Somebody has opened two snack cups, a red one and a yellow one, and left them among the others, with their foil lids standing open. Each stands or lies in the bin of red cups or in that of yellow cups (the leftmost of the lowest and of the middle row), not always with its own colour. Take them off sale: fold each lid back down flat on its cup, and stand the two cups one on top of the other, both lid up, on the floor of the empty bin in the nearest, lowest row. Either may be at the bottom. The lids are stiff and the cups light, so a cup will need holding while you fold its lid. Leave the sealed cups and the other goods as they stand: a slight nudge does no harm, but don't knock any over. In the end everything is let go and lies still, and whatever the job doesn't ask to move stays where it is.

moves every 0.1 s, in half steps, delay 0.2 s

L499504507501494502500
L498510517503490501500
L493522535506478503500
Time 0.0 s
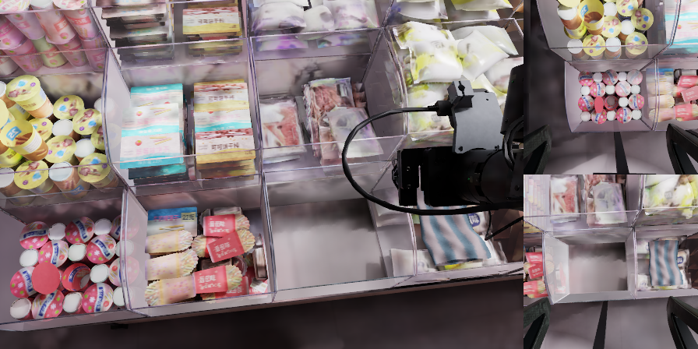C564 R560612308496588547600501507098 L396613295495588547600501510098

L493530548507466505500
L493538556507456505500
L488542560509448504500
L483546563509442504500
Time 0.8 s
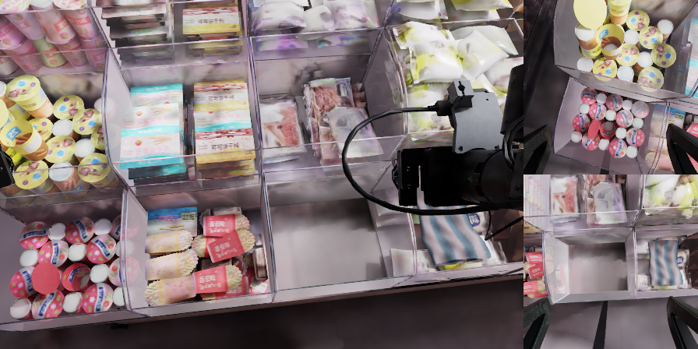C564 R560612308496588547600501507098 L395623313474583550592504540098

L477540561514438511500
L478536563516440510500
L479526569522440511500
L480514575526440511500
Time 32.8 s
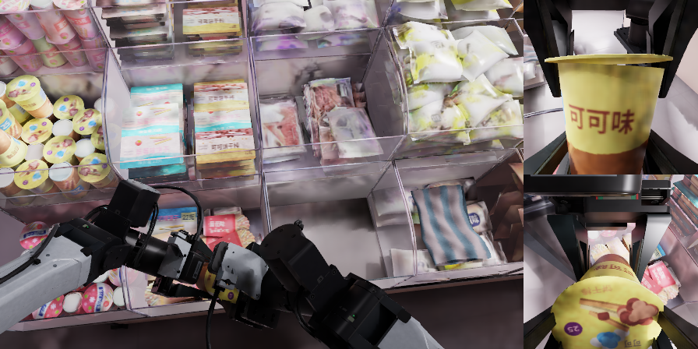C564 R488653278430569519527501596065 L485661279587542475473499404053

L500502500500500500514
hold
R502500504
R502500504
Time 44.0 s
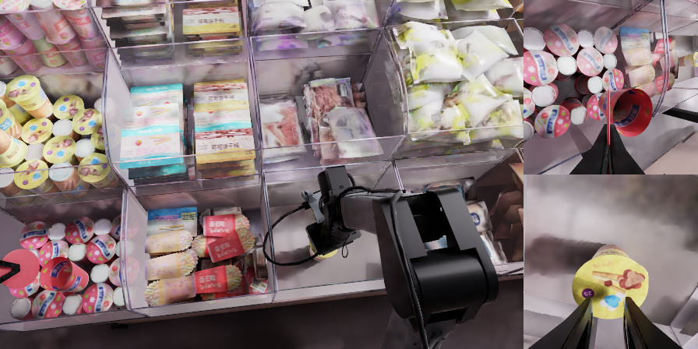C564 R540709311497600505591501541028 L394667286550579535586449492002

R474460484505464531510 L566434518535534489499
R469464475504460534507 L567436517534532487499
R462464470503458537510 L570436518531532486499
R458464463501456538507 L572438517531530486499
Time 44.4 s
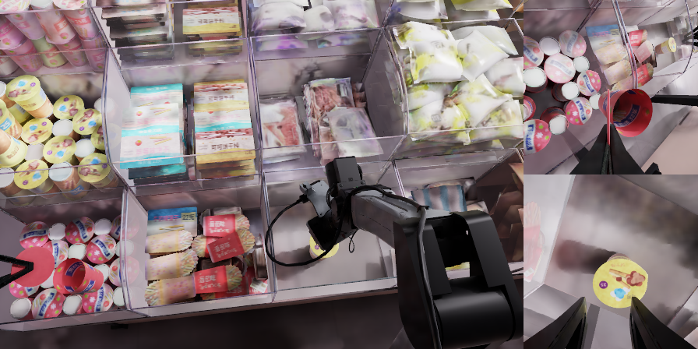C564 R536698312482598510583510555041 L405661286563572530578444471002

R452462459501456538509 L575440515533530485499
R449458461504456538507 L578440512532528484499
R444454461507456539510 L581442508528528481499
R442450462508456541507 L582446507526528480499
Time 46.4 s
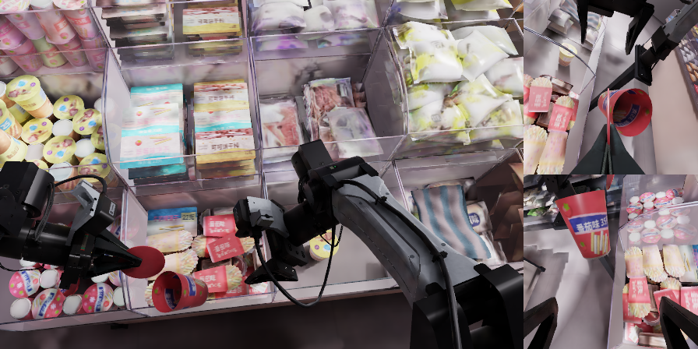C564 R494654287423554466476525594086 L455644284588547492520449417002

R474486493498486519500 L511470508506502486499
R479492495498488517500 L511470508509502486499
R483496498497492513500 L509474504505500488499
R484498499497492513500 L507482501503500492499
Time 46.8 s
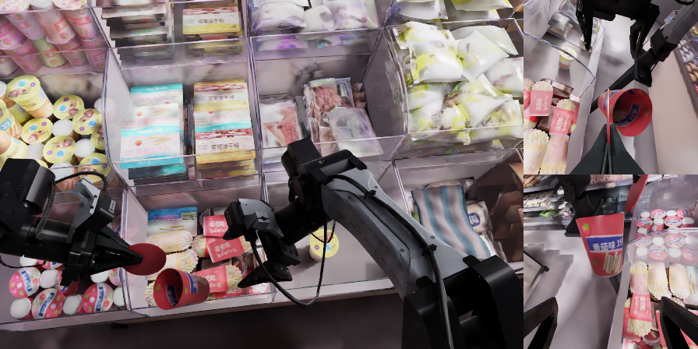C564 R490651285422548460466521592086 L456643285589545492518450415002

R483496498495492512500 L504488500
R483496498495492512500 L502494499
R486500498497494511500
R489504501496496509500
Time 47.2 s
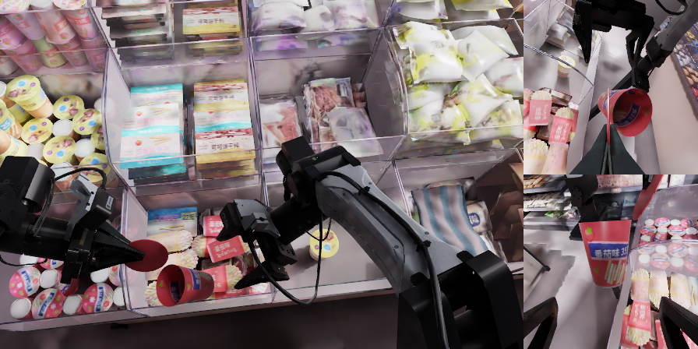C564 R489649284422546457461518590086 L457640286591541493516450415002

R492506502494498505500
R493508504493500504500
R493508504493500504500
R495510503493500504500
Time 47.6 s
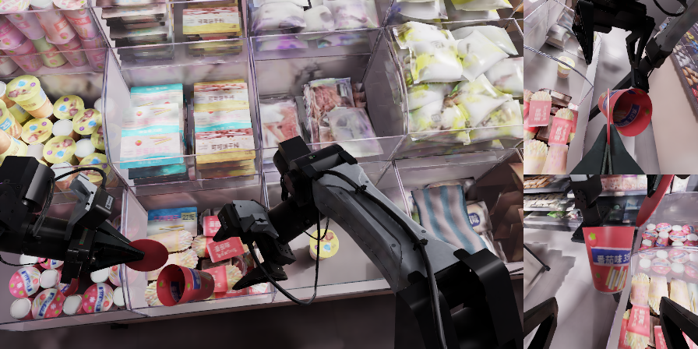C564 R488648284422544456459516590086 L457640286591541493516450415002

R495508503493500504500
R496504502
hold
hold
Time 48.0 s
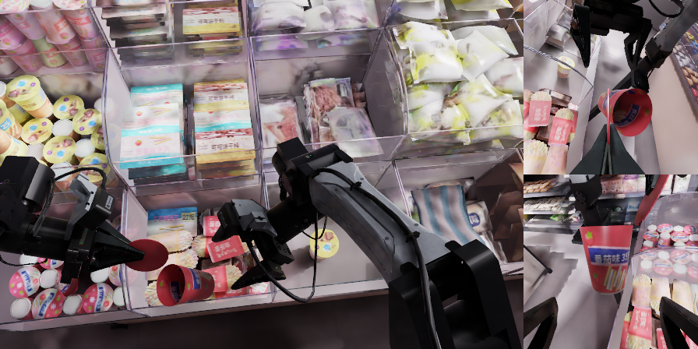C564 R487649284421542454458519589086 L457640286591541493516450415002

hold
hold
hold
hold
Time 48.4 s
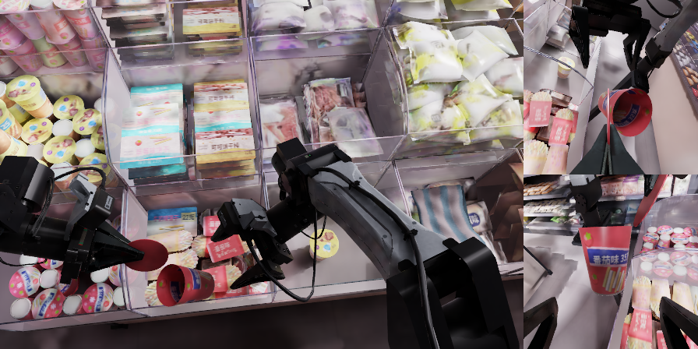C564 R487649284421541454458519589086 L457640286591541493516451414002

R494506492
R487510484499498503500
R475520468496498505500
R469526457490500503500
R469520453487502500500
R473508460487504497500
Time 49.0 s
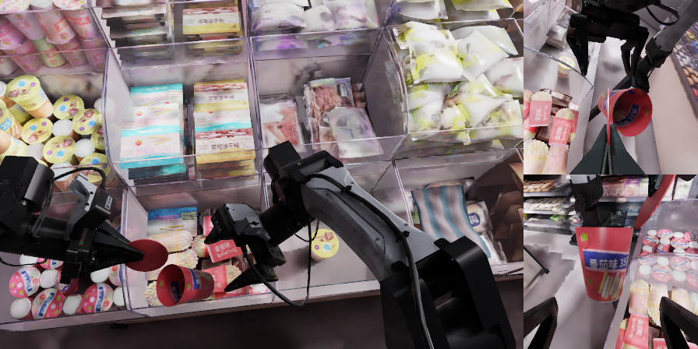C564 R483652283421540454455514588086 L457640286591541493516451414002

R484498470487504496500
R489500474488506495500
R489502479491506496500
R488502477491504496500
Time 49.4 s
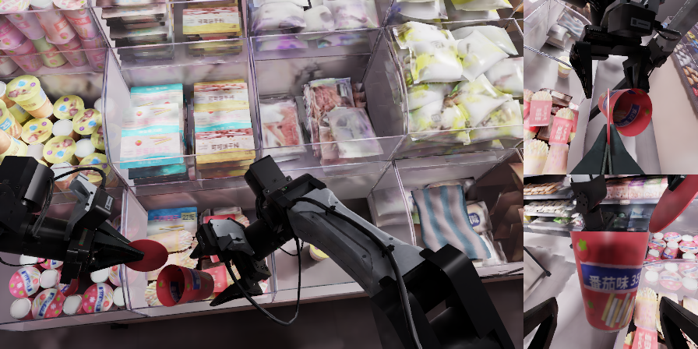C564 R478655278421538452454515588086 L457640286591541493516451414002

R492502480491504496500
R494502483493504495500
R494502483494504497500
R494502483
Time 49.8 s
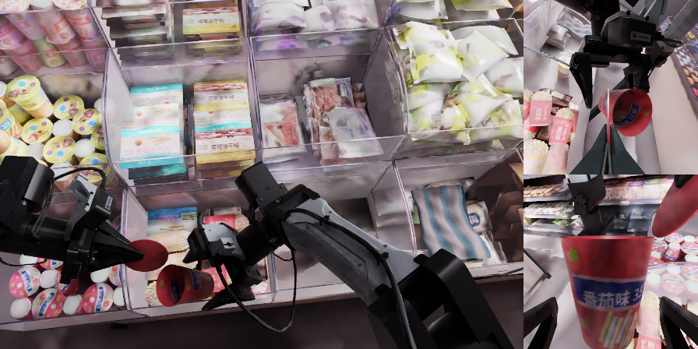C564 R475656277421538452455517588086 L457640286591541493516451414002

R496502484495504496500
R502500486495502496500
R503498489
R504498491
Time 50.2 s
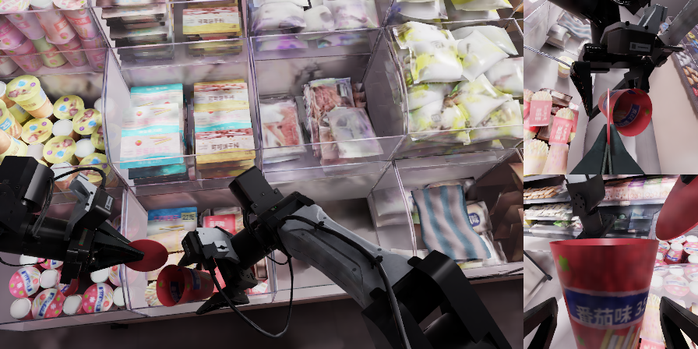C564 R473657275421537452455518587086 L457640286591541493516451414002

R505498493
R505498493501502497460
R505498493501502497460
R505498493501502497460
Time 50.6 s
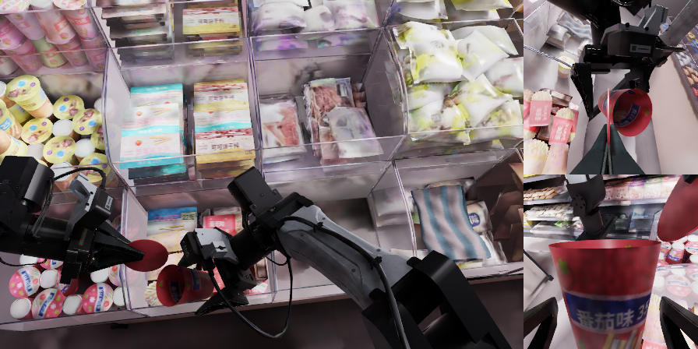C564 R473657275421537451455519587075 L457640286591541493516451414002

R504500495499502498460
R503500496500502500460
R501500497500500500460
R502500499499500498460
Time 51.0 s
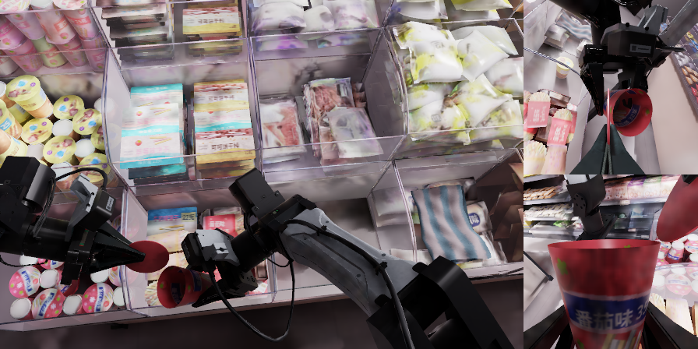C564 R473657274421538452456519588051 L457640285591541492515451414002

hold
hold
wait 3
R498498501497504499490 L497500504502498504499
R496496502494508497490 L497498504508494507499
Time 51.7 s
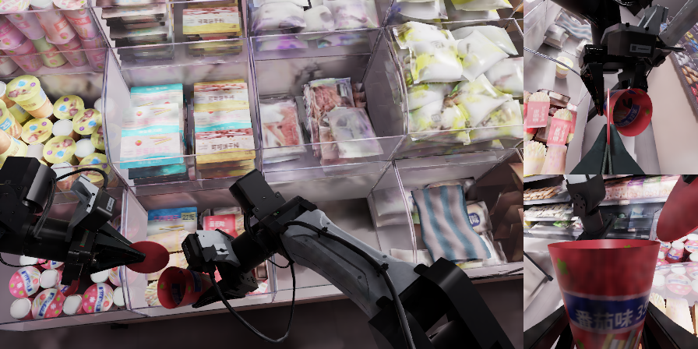C564 R473657274421538452456519588051 L458640285591541492515451414002

R496490500484518490490 L497494506516490514499
R493484499473526487490 L497492506522484520499
R492480497461534482490 L497492508524480526499
R488478495451538478490 L497494508524478526499
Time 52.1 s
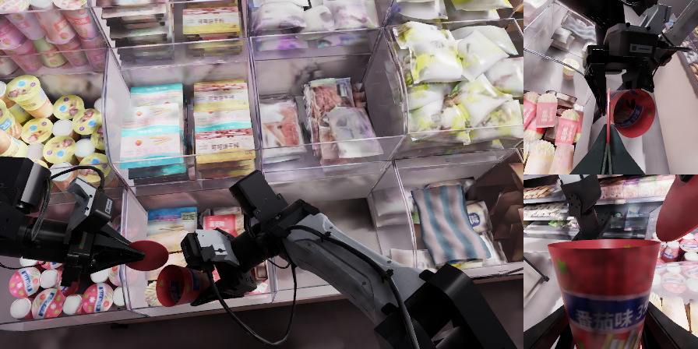C564 R472656275419539456460519590051 L457639286590544498518459411001

R487478493445540477490 L497498508523476527499
R486478494445540477490 L497502508525474527499
R485478497445542477490 L496506509527472526499
R481480498447542476490 L496508509528472528499
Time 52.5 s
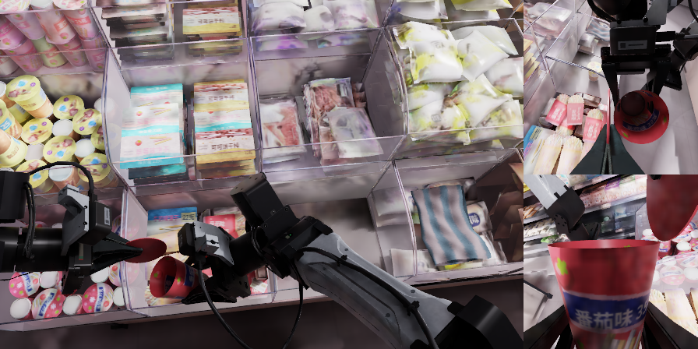C564 R471652276415539465478534592051 L457636287584552516530480407001

R478480500447542476490 L494510510530472527499
R475480504450544476490 L494512510532472526499
R473478509452544477490 L492510511535470525499
R471472513455546478490 L491508514537470524499
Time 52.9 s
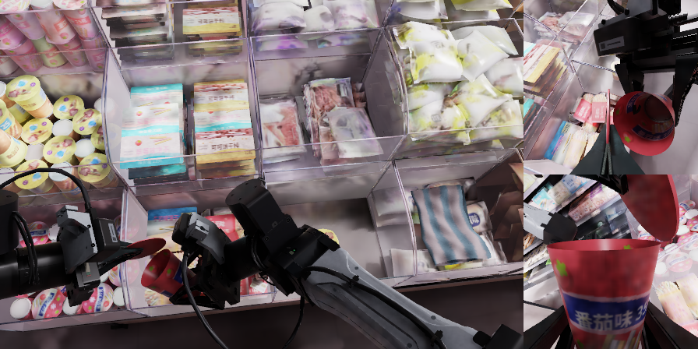C564 R468648275413542473499554584051 L458635286575555536541502409001

R471470517461542482490 L489504517532470519499
R472470519467540483490 L487504518529472517499
R476478519476530488490 L487506523512482510514
R481484516485524492490 L484508526500490504506
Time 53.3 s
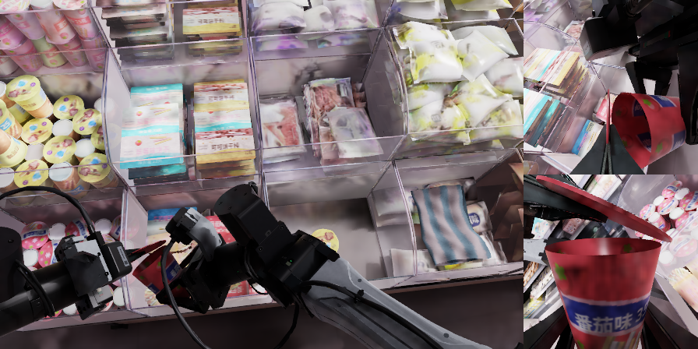C564 R466645274414546479520569570051 L458635286567552553548524416001

R488490515491516496490 L482502525488502495506
R490488516498510501490 L481494519481512490500
R490486512 L466470504486514489500
R490484507 L456446489495514491500
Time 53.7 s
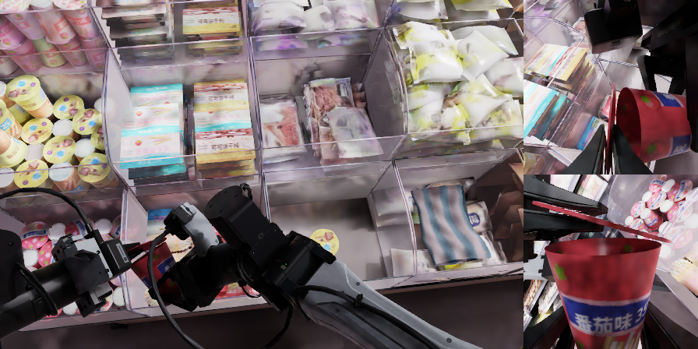C564 R464645275415550485532573561051 L455637288565554554551522417009

R491488505 L450430476506510495500
R494494501 L452420473514512497500
R496496502 L476432479519514497500
R496498502 L490442489521516496500
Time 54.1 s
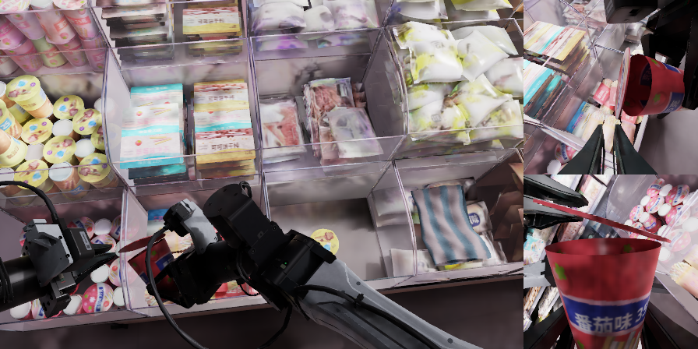C564 R463643276414549486532573561051 L445634285566559547553508416011

R497498504 L492454493514516497500
L489458513512512496500
L490460532514512497500
L509476547514512497500
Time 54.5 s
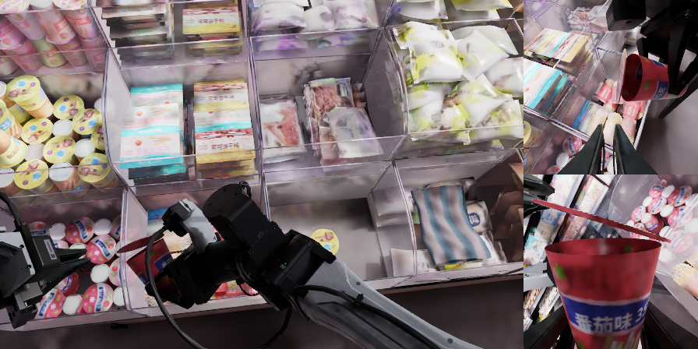C564 R463643276414548486531573561051 L440628283567556548551512415011

L525486552516512496500
L548496554520512494500
L565514547516510492500
L554530531503506492500
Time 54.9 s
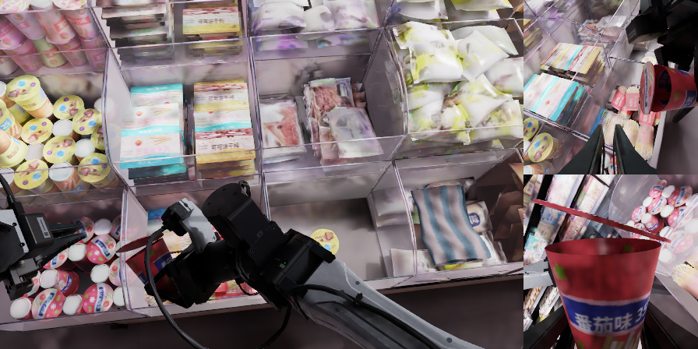C564 R463643276414548485531573561051 L441623293569549553547525415011

L552542518495500494500
L557542515499500494500
R499496507500504500490 L561544487495502496500
R499492512503506501490 L554546461488502495500
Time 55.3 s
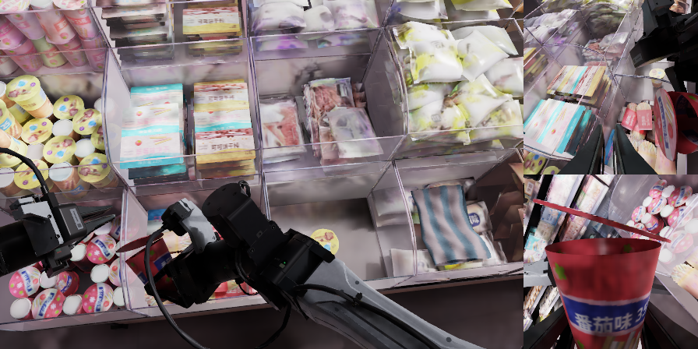C564 R463643276414548485531573561051 L449626298573542554544531416011

R498480530505512502490 L549538443486510494500
R499472546509520504490 L547528435484518490500
R497470547511520503490 L544526441482522491500
R495458565514528506490 L556534426476534488500
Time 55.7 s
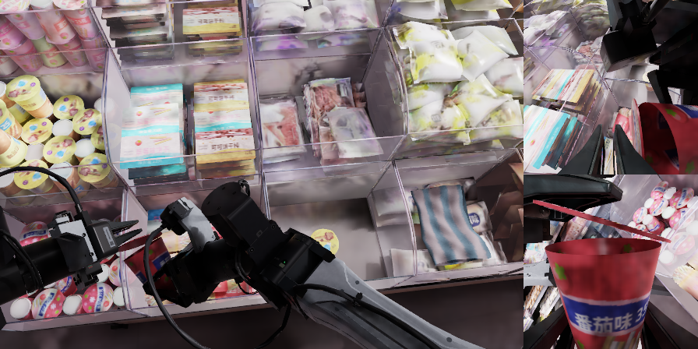C564 R463642276413547485530573561051 L456632294574542553544530415011

R495444586520536508490 L568540409469544484500
R494440589521536510490 L566538410469546484500
R496438588522536509490 L559530418471542483500
R495438586522534509490 L559528418471542483500
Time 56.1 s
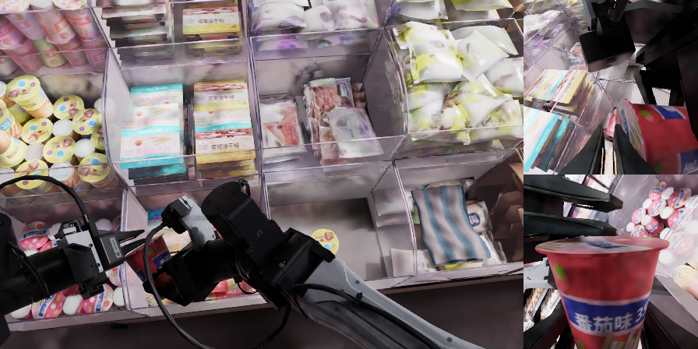C564 R462642277413548486531574559051 L458633291575542551542528414011

R495438586522534509490 L557528419471542483500
R495442581522532509490 L554526425474538484500
R496446576522530509490 L550524431477536485500
R497460555517522507490 L535514455481526490500
R498474535513514503490 L519506477487516493500
R502490517511504503490 L504496498489508497500
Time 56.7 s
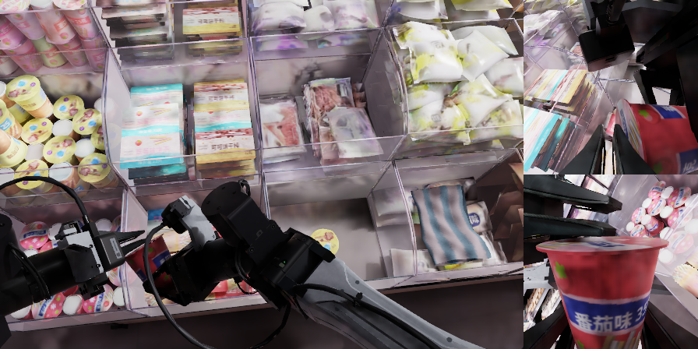C564 R463642277413548486532574559051 L458633291575542551543528414010

R504504500510496502490 L490488519492500502500
R510512497516490505490 L485484523487502505515
R517522494522486507490 L483480524481504507515
R524530494530482509490 L490476512475514504523
R530536493534480509490 L498472501476524497517
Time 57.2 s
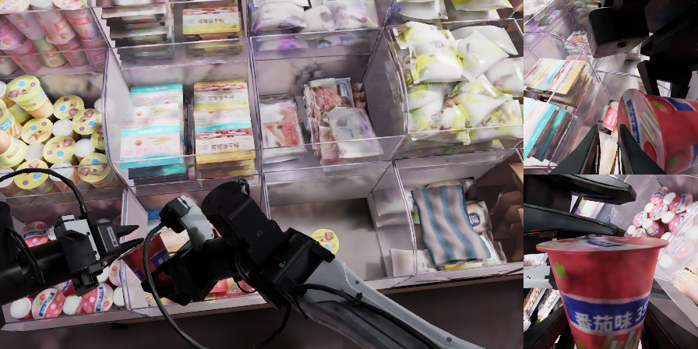C564 R462641277412546487528572564051 L455635293573549547544520412022

R531534495540478513490 L509472491478532489525
R533530494544476516490 L517474485479536481518
R533528494545476517490 L526476476480538479526
R532526492542476516490 L528478476481538476518
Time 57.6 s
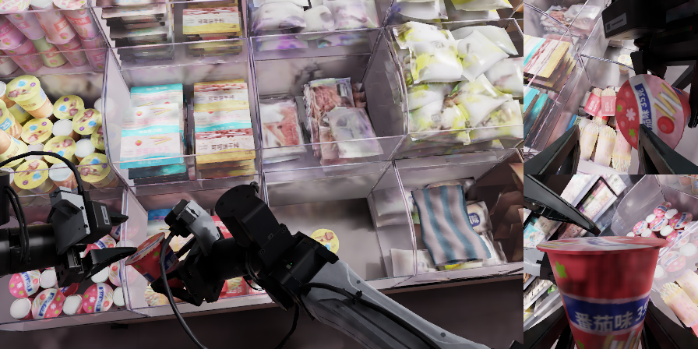C564 R464645279410541487517561577051 L453635292575559530538499407054

R525520492532482510490 L524478485492530480508
R521518493526484507490 L522482491497524481518
R520520492522486507490 L520482492498520483518
R520524492519488506490 L520486492494518485508
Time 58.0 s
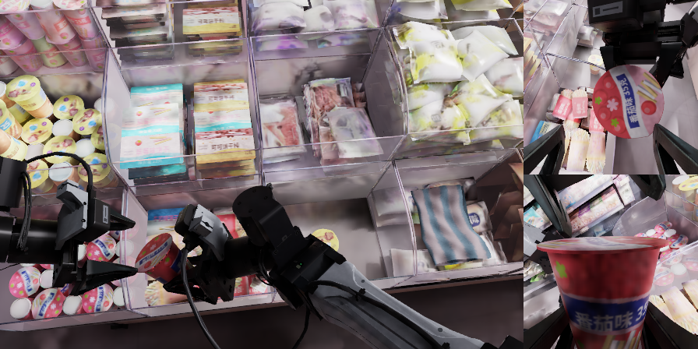C564 R467646279408536485503543590051 L455635287583556508522481404085

R520528490515490503490 L520488494493518486500
R518528491510492502490 L517486498498514488500
R517528494510492502490 L518488500498514488500
R517528494510492502490 L520490494496514488500
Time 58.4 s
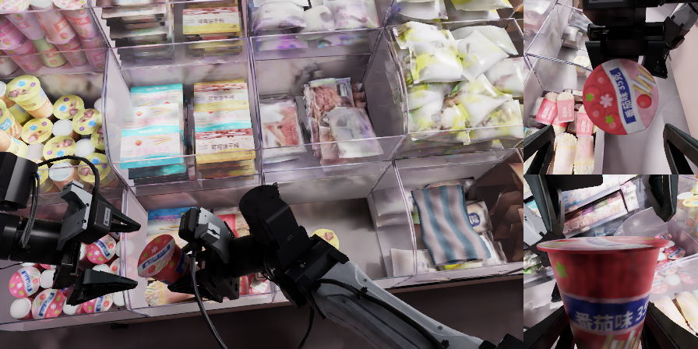C564 R468646280407533485496534594051 L456636285585553500516474405093

R516528492506494499490 L519490497497512490500
R515526490 L514488502502508490500
R513526491 L513484504504506491500
R513526491 L513484504503506492500
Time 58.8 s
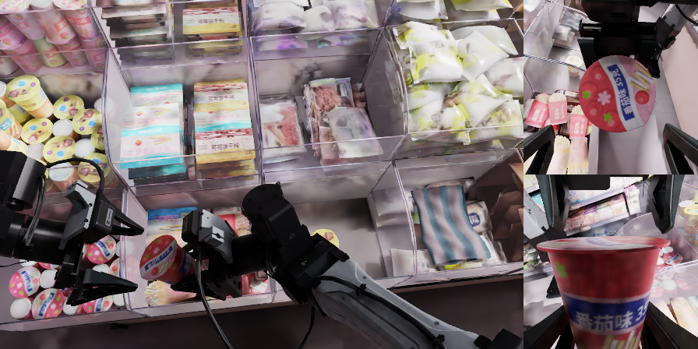C564 R469646280406531483492528596051 L457636284586551495512470405093

R513526491 L513484504503506492500
R511518495 L513486504503506492500
R505510497 L512490501502504495500
R504506498 L507494501
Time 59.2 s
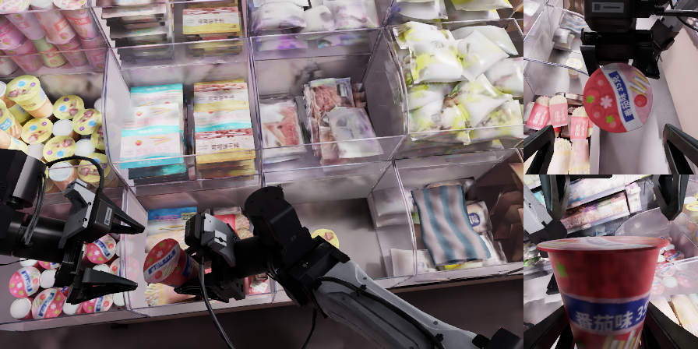C564 R470649279407532483492528596051 L457635284587550495510472405093

R501504497 L504494500
hold
hold
hold
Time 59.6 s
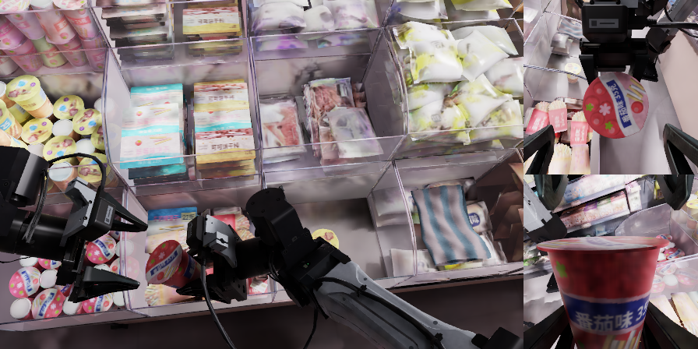C564 R470649279407532483492528596051 L458634284587548494509472404093

hold
R500502500500500500506 L508500494500500504500
L516500487500502509500
L526506484499500512500
L529512487502498512500
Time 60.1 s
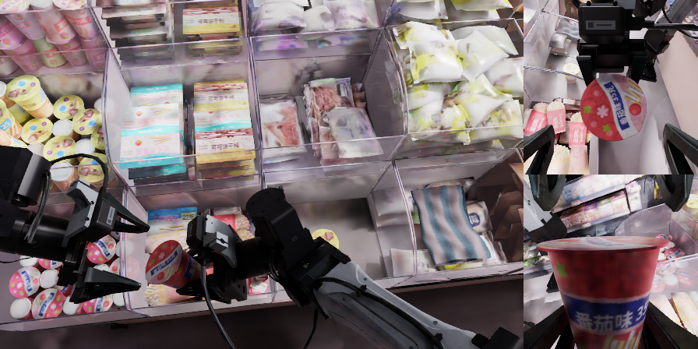C564 R470649279407532483492529595051 L460634283587548492508471405093

L531522486498496510500
L532536484493494508500
L527540486488492508500
L523536488488490508500
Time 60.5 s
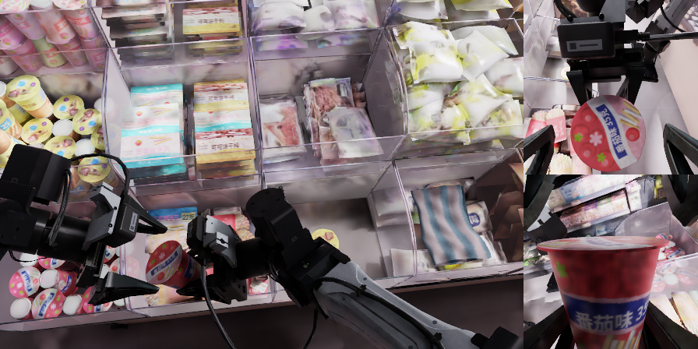C564 R470650279407532483492529595051 L467635283586550492505476403093

L513526491490490507500
L503520492493492508500
L495516494495492507500
L493512495498494505500
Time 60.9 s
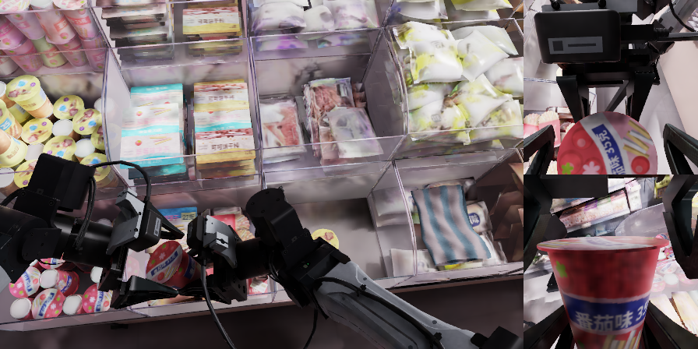C564 R470650279407533483492529595051 L472638282586551491506473404093

L493512495500496504495
L493512495500496504495
L493512495502496504491
L494508497502498504491
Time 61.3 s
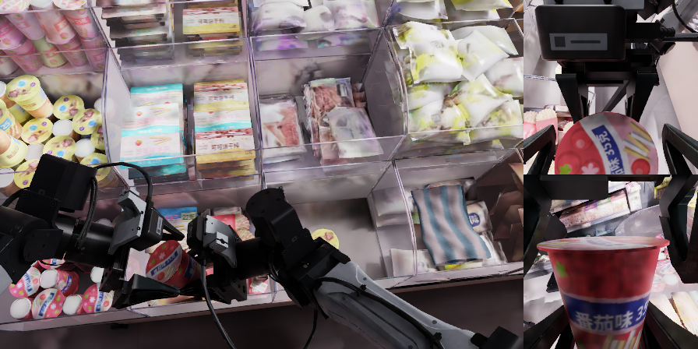C564 R470650279407532483492529595051 L472639282585552491508471405090

L496504497502498504491
L497502499501498502491
L497502499500500500491
L500502500500500500491
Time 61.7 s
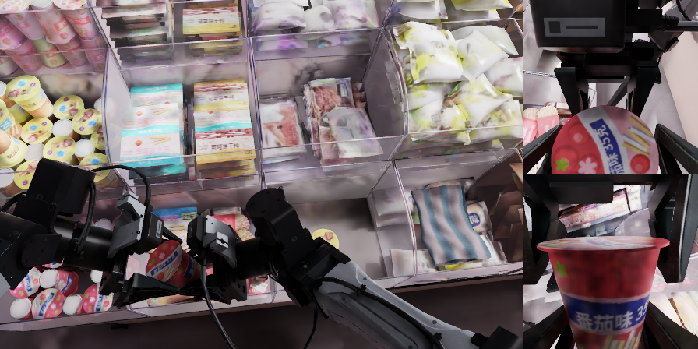C564 R470649279407532483492529595051 L471640281585553493509472404077

L500500500500500500491
L500500500500500500491
L502500499499500498491
L502500499499500498491
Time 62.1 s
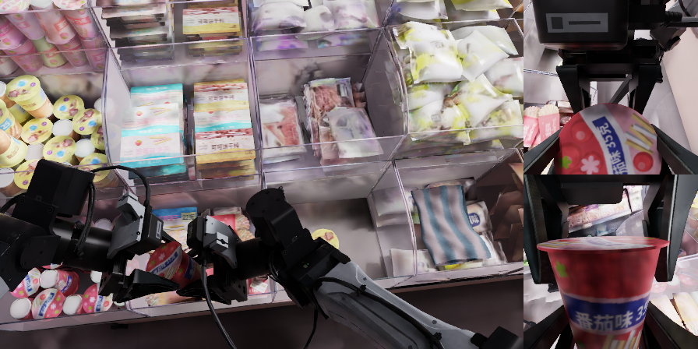C564 R470649279407532482491529595051 L471640282584554493510472404065

L501500497499500498495
L501498497499500498495
R499498503500502500529 L502498499499500498495
R499498503500502500529 L502498499499502498506
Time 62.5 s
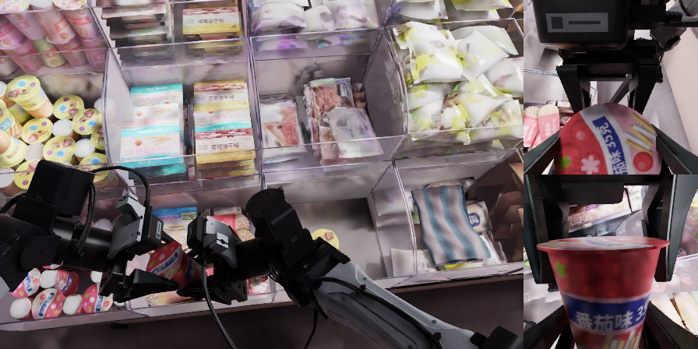C564 R470650279407532482491529595051 L471640281584553493510472404064

R501498502500502500515
hold
hold
hold
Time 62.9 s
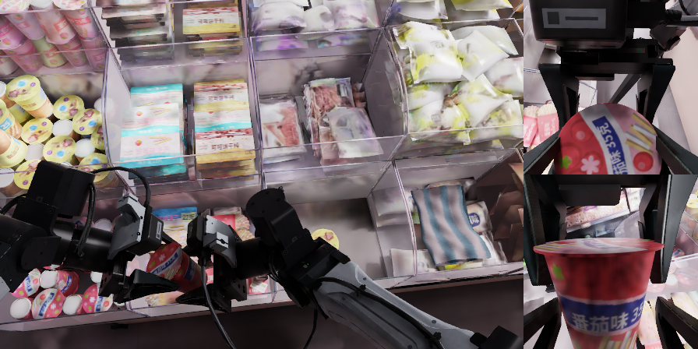C564 R470650279407532483492528596079 L471641281584553493510472405064

R513494500
R526490502
R550480506
R568468505503498501500
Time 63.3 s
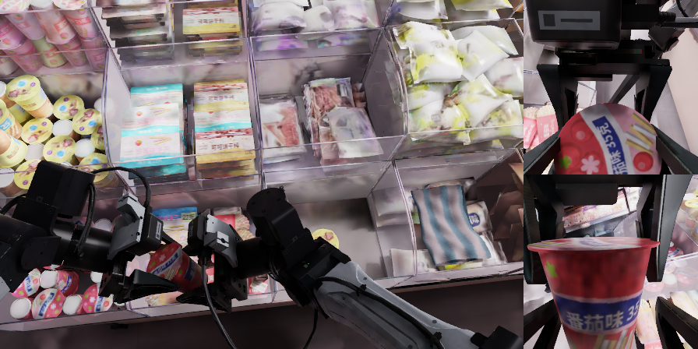C564 R471650280407533484494529595079 L471640281585553493509472404064

R553464502507494505500
R549450508515498508500
R557442514513504504500
R548444516514506506500
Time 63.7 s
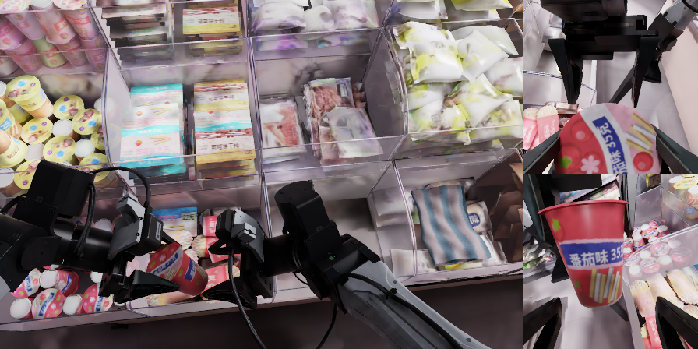C564 R482650281408537485500536593079 L471640281585553493509472404064

R547440521516514501500
R556444521510522493500
R541452519511518495500 L501502502
R545452526513522491500 L515512508501498506500
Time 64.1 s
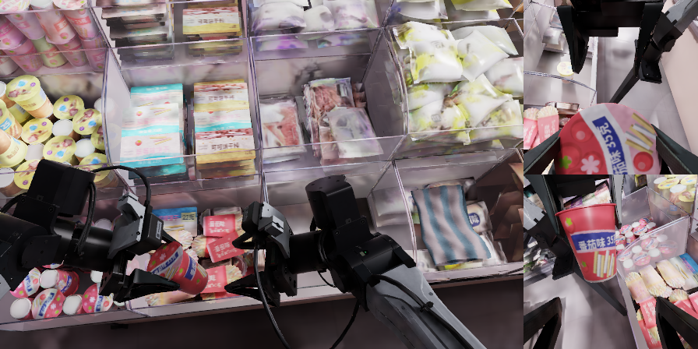C564 R492645283409540493509538592079 L471640281585553493509472404064

R558458526506530486500 L532520515502498508500
R547462525508524489500 L527520513500496509500
R542460525512522489500 L535528520498492514500
R544466520505522488500 L550534531502492517500
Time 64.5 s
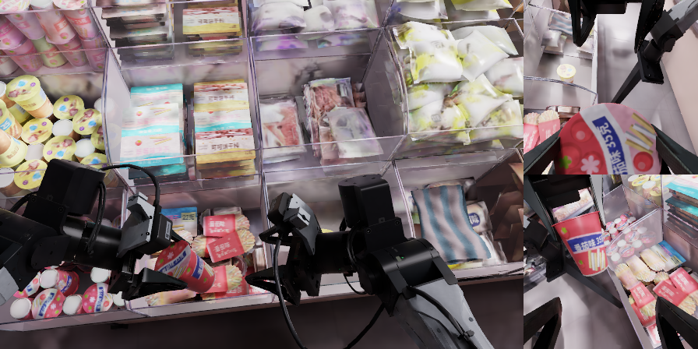C564 R501641285412547506526538589079 L474641282584553492507474404064

R551462521506524486500 L562542538502490521500
R550458524509524486500 L563544539501488524500
R550460524509524486500 L563540544503486523500
R552462523506524486500 L565536547505486522500
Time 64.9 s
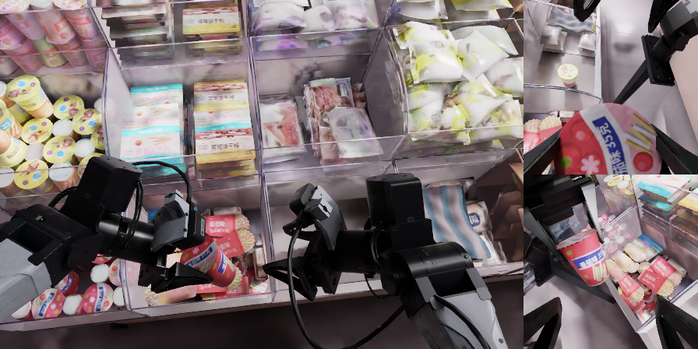C564 R509637288417553517541537583079 L484646285581558492507476403064

R538468517507518487500 L545528540505486518500
R538468517507518487500 L545528540506486520500
R544468516504520487500 L554528544507486519500
R550464519504524487500 L568532548508488520500
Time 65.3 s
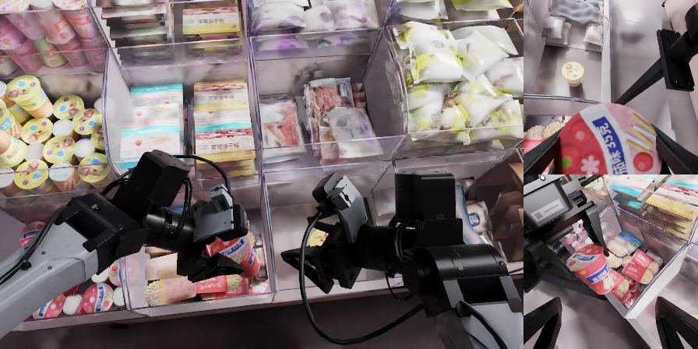C564 R516634291424559527554535577079 L494651290575566494511478403064

R538468517505518488500 L547530539506488517500
R539470514505518488500 L545532540509488518500
R545468513503522487500 L552534543509488518500
R551464516502526486500 L564540546508488520500
